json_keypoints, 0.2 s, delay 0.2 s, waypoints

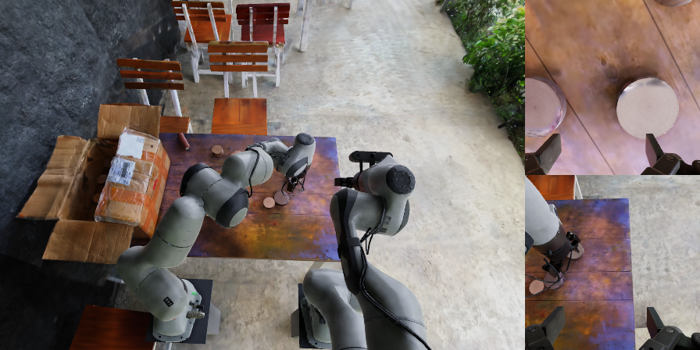R 350 -345 385, 46 -1 -89, 0 -100 1, 88. L 524 -186 46, 0 -1 -100, 88 -48 1, 88. Camera -149 -35 1277, 50 1 -86, 4 -100 1
{"right": {"points": [295.0, -343.9, 491.9, 349.9, -290.9, 384.8, 349.7, -398.5, 385.6]}, "left": {"points": [523.7, -184.5, 166.1, 570.9, -212.0, 46.5, 476.5, -160.1, 45.8]}}

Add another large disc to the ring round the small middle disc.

{"right": {"points": [295.0, -343.9, 491.9, 349.9, -290.8, 384.8, 349.7, -398.5, 385.5]}, "left": {"points": [548.2, -206.5, 160.1, 592.8, -235.5, 39.7, 502.6, -176.4, 40.4]}}
